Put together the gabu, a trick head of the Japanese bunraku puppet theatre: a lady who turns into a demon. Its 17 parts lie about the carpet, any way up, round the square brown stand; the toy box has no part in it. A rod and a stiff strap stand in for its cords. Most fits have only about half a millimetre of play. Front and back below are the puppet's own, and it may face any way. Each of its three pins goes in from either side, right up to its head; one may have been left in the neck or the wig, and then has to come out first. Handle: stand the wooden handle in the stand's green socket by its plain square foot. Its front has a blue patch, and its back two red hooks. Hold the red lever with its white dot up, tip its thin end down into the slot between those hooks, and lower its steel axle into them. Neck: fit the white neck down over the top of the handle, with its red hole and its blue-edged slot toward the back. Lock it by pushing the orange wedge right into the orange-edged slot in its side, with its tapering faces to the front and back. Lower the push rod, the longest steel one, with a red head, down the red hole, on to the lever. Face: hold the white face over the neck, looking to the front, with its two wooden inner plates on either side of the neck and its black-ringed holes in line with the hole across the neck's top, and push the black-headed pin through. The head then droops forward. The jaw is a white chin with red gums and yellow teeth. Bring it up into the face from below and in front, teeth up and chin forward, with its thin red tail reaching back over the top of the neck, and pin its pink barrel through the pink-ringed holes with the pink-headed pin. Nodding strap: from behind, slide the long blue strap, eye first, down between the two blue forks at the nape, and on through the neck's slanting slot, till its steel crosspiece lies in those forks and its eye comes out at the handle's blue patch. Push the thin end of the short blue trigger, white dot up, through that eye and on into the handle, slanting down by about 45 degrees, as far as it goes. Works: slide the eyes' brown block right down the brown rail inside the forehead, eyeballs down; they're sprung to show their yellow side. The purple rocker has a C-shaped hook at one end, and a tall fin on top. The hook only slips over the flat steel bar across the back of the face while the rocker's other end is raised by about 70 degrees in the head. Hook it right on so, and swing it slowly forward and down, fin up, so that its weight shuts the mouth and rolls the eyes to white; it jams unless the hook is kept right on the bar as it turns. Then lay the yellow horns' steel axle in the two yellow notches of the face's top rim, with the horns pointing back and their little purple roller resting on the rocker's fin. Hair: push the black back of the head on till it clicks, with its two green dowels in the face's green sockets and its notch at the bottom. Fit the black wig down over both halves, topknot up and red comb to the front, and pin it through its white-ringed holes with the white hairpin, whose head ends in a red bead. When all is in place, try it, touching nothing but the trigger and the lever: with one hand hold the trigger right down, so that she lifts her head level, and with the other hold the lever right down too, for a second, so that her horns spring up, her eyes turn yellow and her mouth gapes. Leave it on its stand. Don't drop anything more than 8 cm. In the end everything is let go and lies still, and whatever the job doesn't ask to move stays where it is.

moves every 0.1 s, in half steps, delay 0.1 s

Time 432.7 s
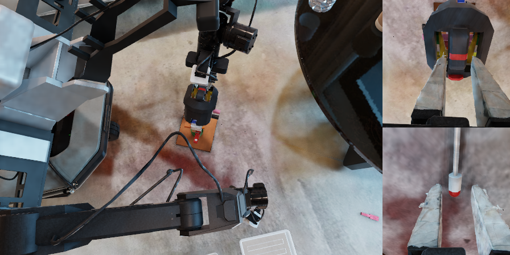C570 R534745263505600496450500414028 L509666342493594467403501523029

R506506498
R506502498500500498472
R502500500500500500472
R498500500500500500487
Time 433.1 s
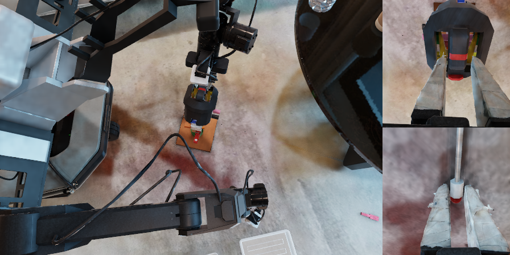C570 R535746263507600497450500414012 L509666342493594467403501523029

R498500500500500500490
R502500500500500500490
R500500500500500500490
hold
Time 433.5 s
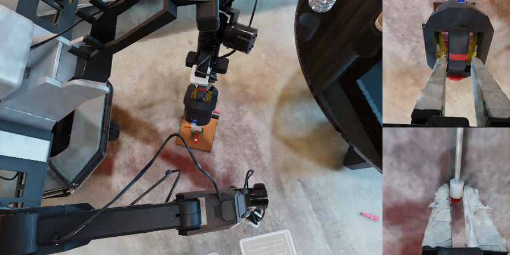C570 R535746263507600497450500414012 L509666342493594467403501523029

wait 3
R500484500
R498470500
R518452522506486496490
R546440543514470488490
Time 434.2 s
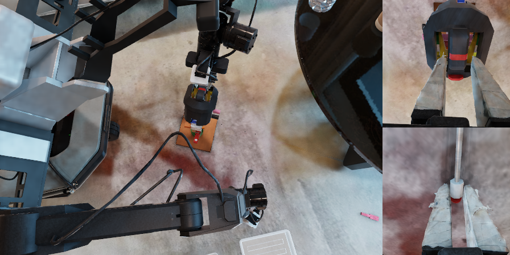C570 R534742263506600497453500412012 L509666342493594467403501523029

R569440565520454478490
R575444577524444470490
R569452579522442468490
R561454573518442468490
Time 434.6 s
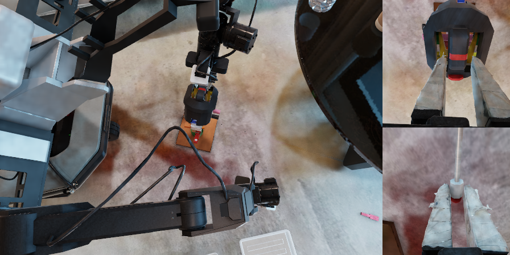C570 R548731276521596517493519402012 L509666342493594467403501523029

R555454571518442466490
R551454567516442464490
R545458564512444460490
R541458562512446458490
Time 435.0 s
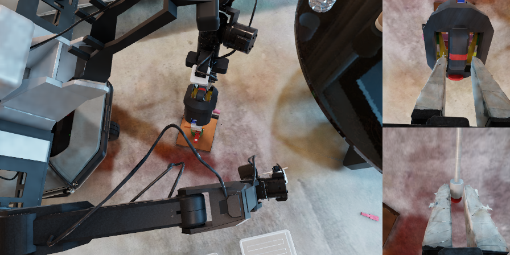C570 R557723289532587538541524412012 L509666342493594467403501523029

R531458560512446458490
R531454556510446456490
R527454552507448454490
R523454552505450452490
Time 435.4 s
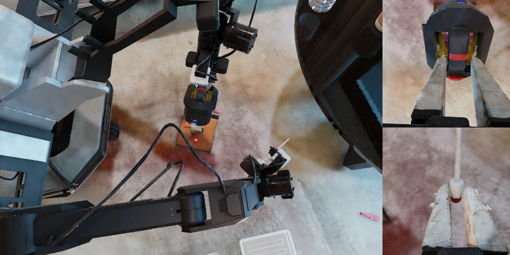C570 R563714299538573557578508438012 L509666342493594467403501523029

R515456550505452452490
R513456550505454450490
R508458544505456448490
R504456542505456446490
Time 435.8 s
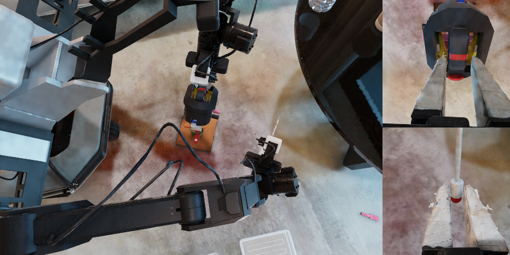C570 R565707306539559571592481465012 L509666342493594467403501523029

R500458540503458446490
R500456540503460444490
R496454538505462442490
R494456536505464442490
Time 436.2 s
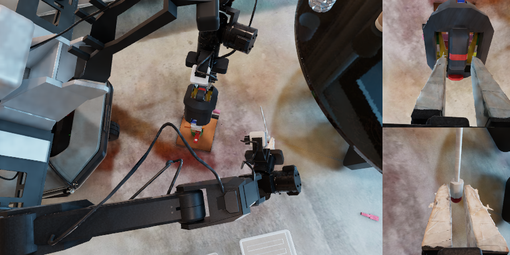C570 R564697314534540585580440496012 L509666342493594467403501523029

R490458534505466440490
R486458534507468440490
R480458534507470440490
R476460532507470440490
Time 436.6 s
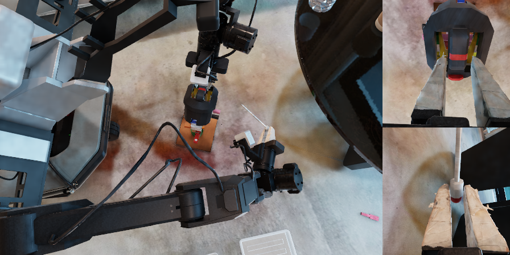C570 R562689320527523593544411509012 L509666342493594467403501523029

R474458530509474444490
R476458528509478448490
R470470526508482462490
R470476524506486476490
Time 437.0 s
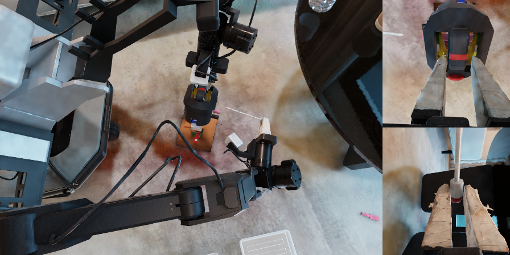C570 R556683324517510598507401509012 L509666342493594467403501523029

R480484516504494488490
R488492510
R490496506
R492496506
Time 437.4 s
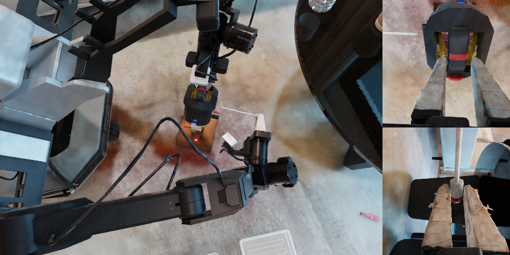C570 R553682326515508599501400508012 L509666342493594467403501523029

R498492506
R500492508
R500492506
R500494506
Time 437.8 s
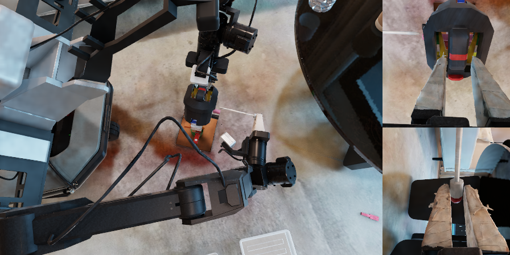C570 R553682326515508599501400508012 L509666342493594467403501523029

R500494506
R500496504
R502496502
hold
hold
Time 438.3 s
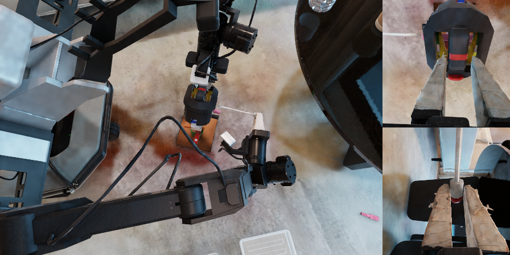C570 R552681326514508599501400508012 L509666342493594467403501523029

hold
R498498502
R496496502500496500490
R496498502498496500490
R496502502
R496500502
R496498500
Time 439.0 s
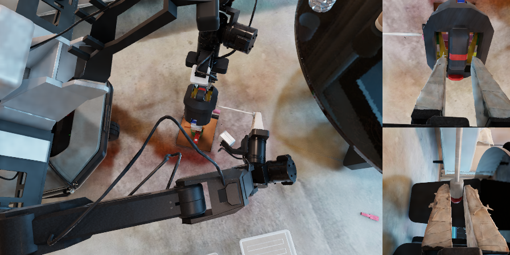C570 R552681327513509599502400508012 L509666342493594467403501523029

hold
hold
hold
hold
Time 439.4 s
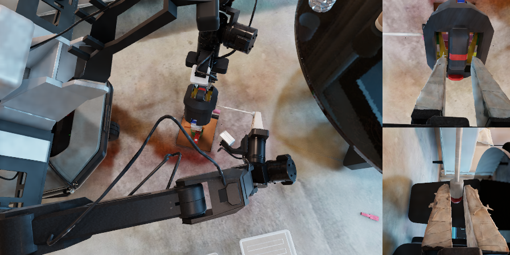C570 R551681327513509599502400508012 L509666342493594467403501523029

R498502500
hold
R496500500
R496500502
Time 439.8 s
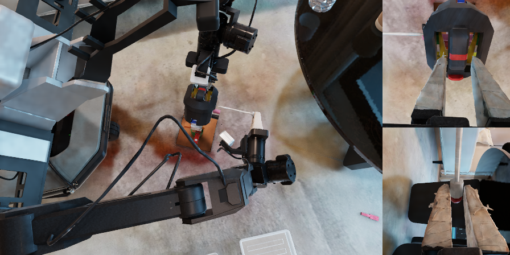C570 R551681327513509599502400508012 L509666342493594467403501523029

R496500502
R496500502
R496500502
R496498502500498500490
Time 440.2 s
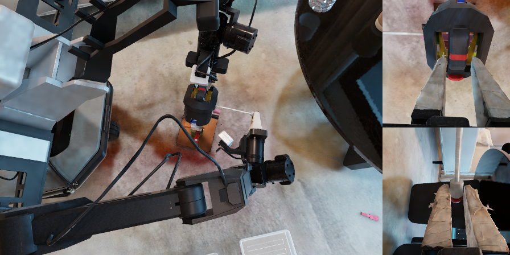C570 R550681327513508599502400508012 L509666342493594467403501523029

R496500502500496502490
R498500502502498506490
R500500502500502504490
hold
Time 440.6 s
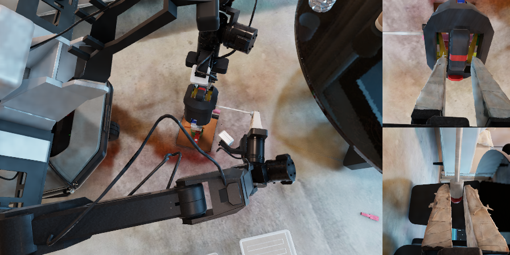C570 R550681327512508599502400508012 L509666342493594467403501523029

R496502500500504502490
hold
R498500500500500496490
R500496502500500494490
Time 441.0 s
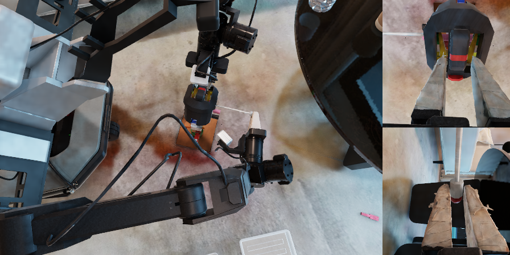C570 R550681327513508599502400508012 L509666342493594467403501523029

R500500500500498496490
R498502498
R498504498498498500490
R498502498500498502490
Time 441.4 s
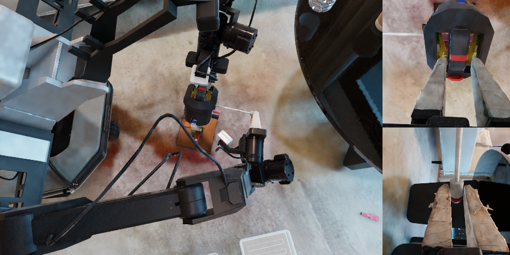C570 R550681327513509599501400509012 L509666342493594467403501523029

R498502500500500504490
R498502500
R496502500500502504490
R496500500
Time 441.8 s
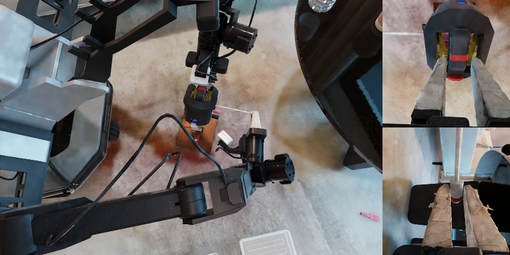C570 R549681327512509599503400508012 L509666342493594467403501523029

R492502502500502500490
R494500502500502496490
R492500502
R492500502500498500490
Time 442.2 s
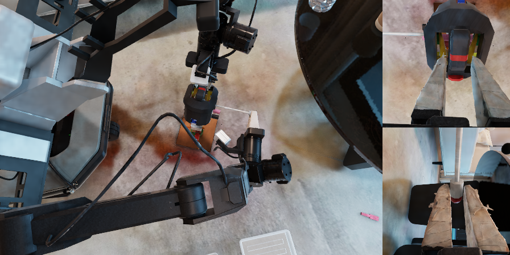C570 R548681328513508599502400508012 L509666342493594467403501523029

R494500502
hold
hold
hold
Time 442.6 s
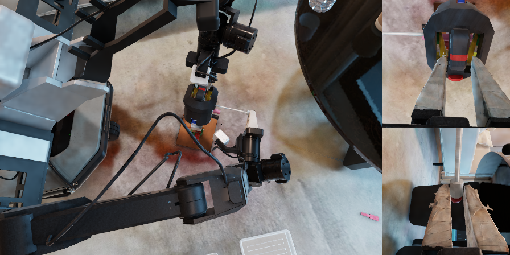C570 R547681328512509599503400508012 L509666342493594467403501523029

R490502502
R480502504500502500490
R470500506
R466502508
R468502508
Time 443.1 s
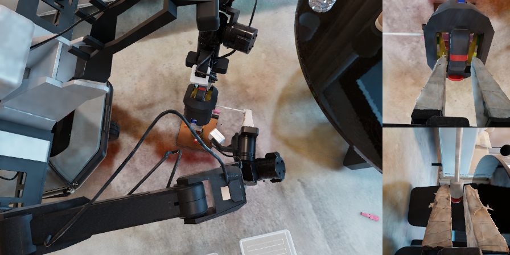C570 R543681329513508599502400508012 L509666342493594467403501523029

R472502506
R484502502
R494500500
hold
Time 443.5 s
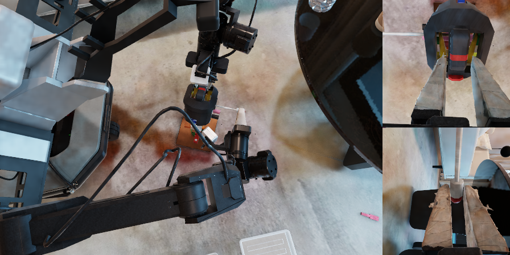C570 R539681330512508599502400508012 L509666342493594467403501523029

hold
hold
R490500502
R480500504
R474502506
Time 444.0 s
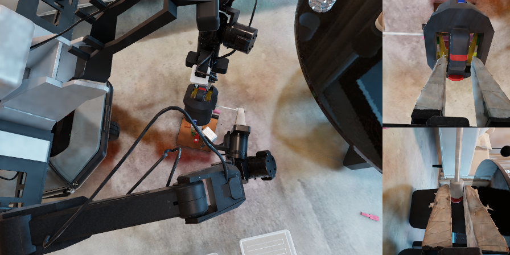C570 R538681330513508599502400508012 L509666342493594467403501523029

R472502508
R472502508
R470502508
R472502506
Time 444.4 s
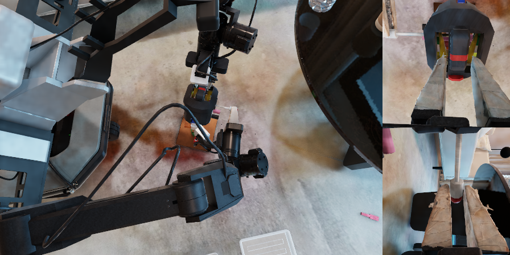C570 R533681331513508599502400508012 L509666342493594467403501523029

R474500506
R486500504
R494500502
hold
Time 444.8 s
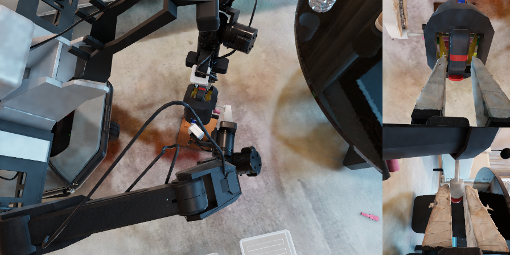C570 R530681332513508599503400508012 L509666342493594467403501523029

hold
R498500500
R496500500
R494500502
R494500502
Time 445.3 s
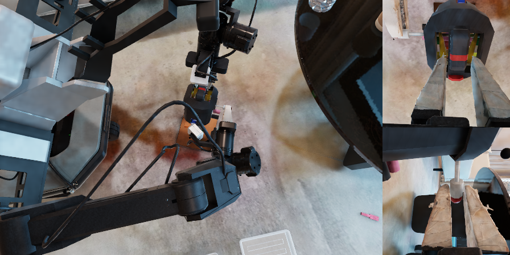C570 R529681332513508599503400508012 L509666342493594467403501523029

R494500502
R496500500
R498498502498498498490
R500496502498498496490
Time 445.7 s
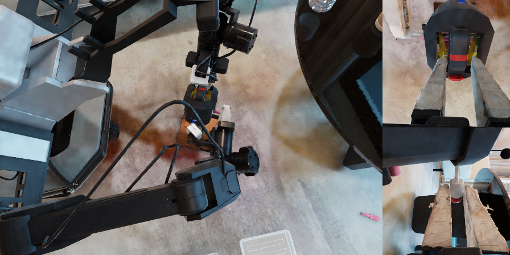C570 R528681332512509599501400508012 L509666342493594467403501523029

R500500502500496500490
R498504500500496504490
R498506498500500506490
R498508496500502508490
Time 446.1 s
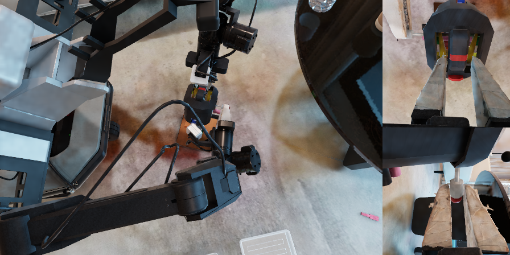C570 R528681333511509599503400509012 L509666342493594467403501523029

R498506498500504506490
R496502498500506502490
R496498498500506498490
R496496500500504494490
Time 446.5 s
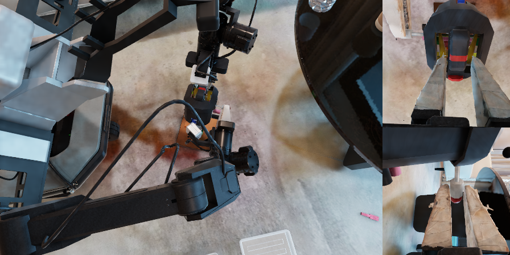C570 R528681332514509599503400509012 L509666342493594467403501523029

R498496502500500494490
R498496504500496496490
R498498502500494496490
R500500502500494500490
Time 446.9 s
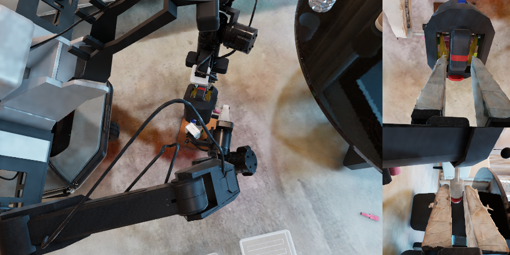C570 R528681332514509599500400510012 L509666342493594467403501523029

R498504502502494504490
R496506500502496508490
R496504500502500506490
R494506500500502506490
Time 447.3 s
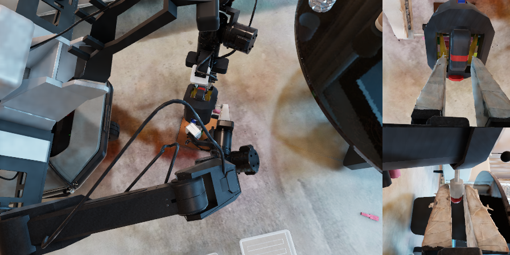C570 R527681333512509599502400509012 L509666342493594467403501523029

R494502500500504502490
R494498500
R492498502
R490498502500498500490
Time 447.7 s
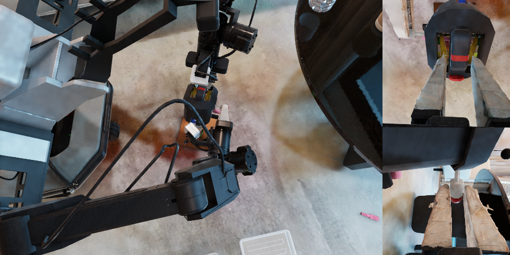C570 R527681333513509599502400509012 L509666342493594467403501523029

R492500502
R492500504
R494500502
R494500502
